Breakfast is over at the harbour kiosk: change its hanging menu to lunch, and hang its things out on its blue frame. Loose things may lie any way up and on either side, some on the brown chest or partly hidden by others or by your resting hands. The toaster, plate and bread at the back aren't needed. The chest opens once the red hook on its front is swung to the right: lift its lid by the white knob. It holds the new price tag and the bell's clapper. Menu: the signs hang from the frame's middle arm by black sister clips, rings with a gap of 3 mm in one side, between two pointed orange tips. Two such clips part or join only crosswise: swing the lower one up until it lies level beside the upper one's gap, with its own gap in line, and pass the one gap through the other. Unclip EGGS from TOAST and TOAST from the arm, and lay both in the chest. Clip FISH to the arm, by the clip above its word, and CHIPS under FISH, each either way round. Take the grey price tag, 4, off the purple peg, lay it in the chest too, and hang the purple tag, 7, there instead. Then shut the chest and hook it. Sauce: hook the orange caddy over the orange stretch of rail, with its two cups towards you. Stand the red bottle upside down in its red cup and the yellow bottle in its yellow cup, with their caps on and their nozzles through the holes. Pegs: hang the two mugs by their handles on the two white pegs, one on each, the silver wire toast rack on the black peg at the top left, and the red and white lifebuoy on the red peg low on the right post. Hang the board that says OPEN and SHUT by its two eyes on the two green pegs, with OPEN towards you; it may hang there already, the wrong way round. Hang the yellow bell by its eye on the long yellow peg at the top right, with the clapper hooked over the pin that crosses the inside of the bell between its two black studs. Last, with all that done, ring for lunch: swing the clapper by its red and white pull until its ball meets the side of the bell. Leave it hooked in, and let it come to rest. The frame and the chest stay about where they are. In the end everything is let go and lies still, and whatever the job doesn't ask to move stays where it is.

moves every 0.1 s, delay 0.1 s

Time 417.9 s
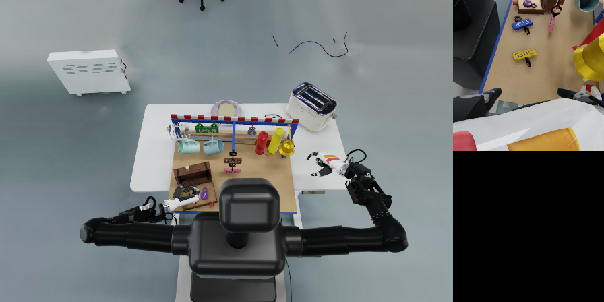C559 R597759381429570498486489598069e625696291 L454782371501514599596529495023e386723299

L495509490510506513500e499501493
L495508490510505513500e499501493
L495508491510505513500
L496507492511506514500
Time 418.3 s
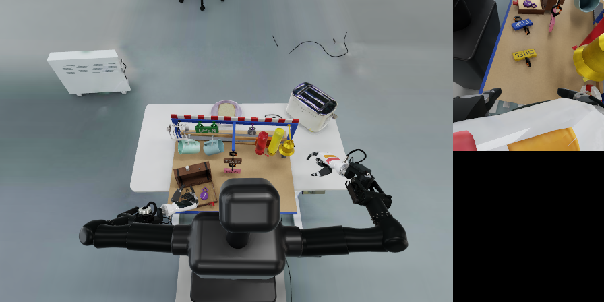C559 R597759381429570498486489598069e625696291 L453785366511497599586551492023e386723297

L494507493511505514500
L494507493511505513500
L494507493511505513500
L494506495511504514500
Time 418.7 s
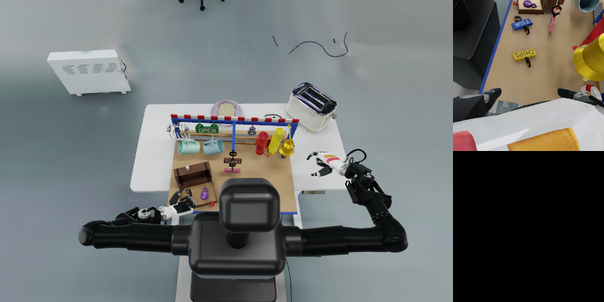C559 R597759381429570498486489598070e625696291 L451788363521483596573569496023e386722296

L494506495511504514500
L495504496512505513500
L494504496512505513500
L494504497512504513500
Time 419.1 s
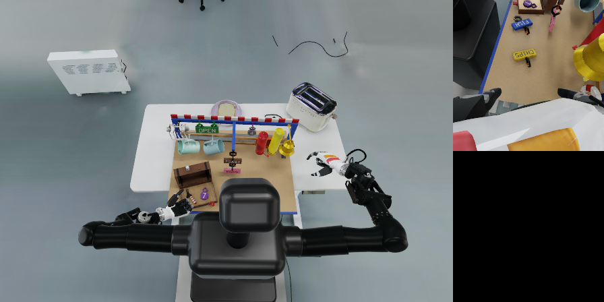C559 R597759381429570498486489598070e625696291 L449789362533472590557582505023e386722296

L495503497512504513500
L496502498512504512500
L495502499512504512500
L496502499512504513500
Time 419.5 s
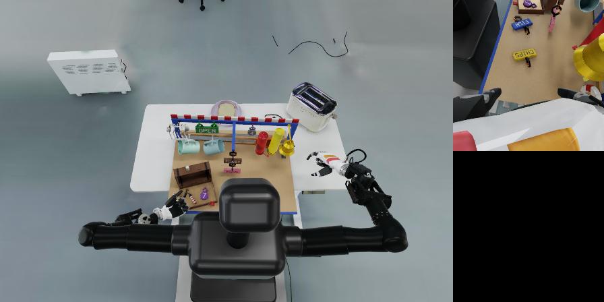C559 R597759381429570498486489598070e625696291 L447790361544464582543589516023e386722296

L496501499512504513500
L497500498512505512500
L497500499512505512500
L498500500512504512500
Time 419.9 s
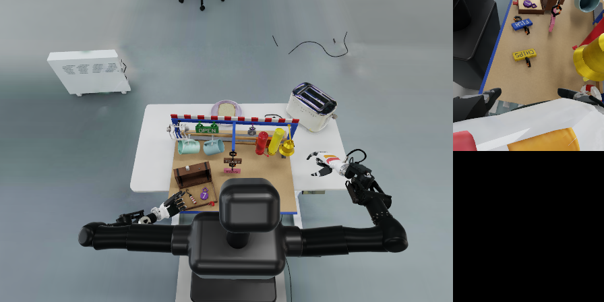C559 R597759381429570498486489598070e625696291 L446790361559459570525591533023e386722295

L499499500513504512500
L500498499513505512500
L500498499513505512500
L501498499513506511500
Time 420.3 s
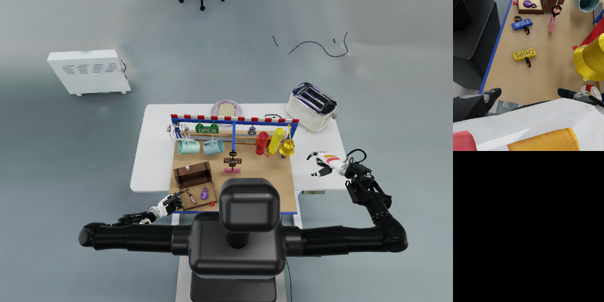C559 R597759381429570498486489598070e625696291 L446789361571458557511586549023e386723295

L501498499513506511500
L502497500513506511500
L503497500513506511500
L502497501508503506500
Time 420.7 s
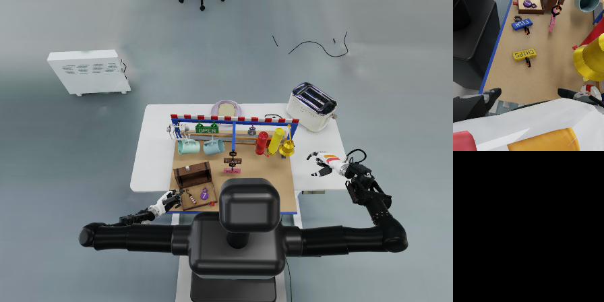C559 R597759381429570498486489598070e625696291 L447788361583462541503576564023e386723295

hold
hold
hold
L502498499506503505500
L505497499512506509500
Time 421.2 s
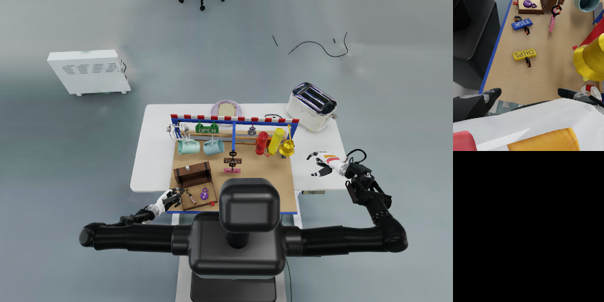C559 R597759381429570498486489598070e625696291 L448787361585464537501573568023e386724295

L505497499514507510500
L505497499514507511500
L506498499513507511500
L507498498513507510500
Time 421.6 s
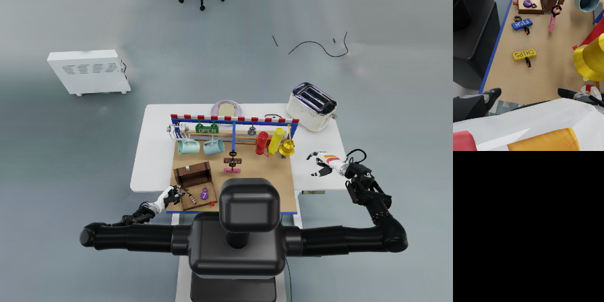C559 R597759381429570498486489598070e625696291 L450786360594473521499558582024e386725296

L507498498514507510500
L507499498513508510500e500507495
L508500498513508510500e500508494
L506502497513508510500
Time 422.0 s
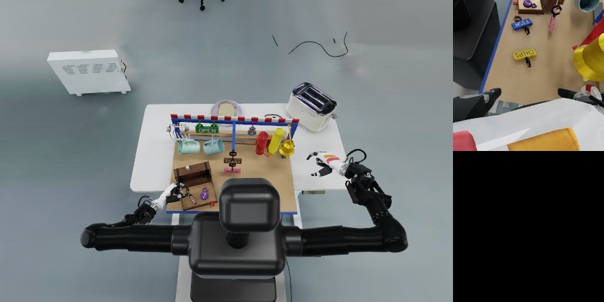C559 R597759381429570498486489598070e625696291 L453785359598483506502542591024e386727295

L507503496512509510500
L507502497513508510500
L508503497513508510500
L508504496512509510500
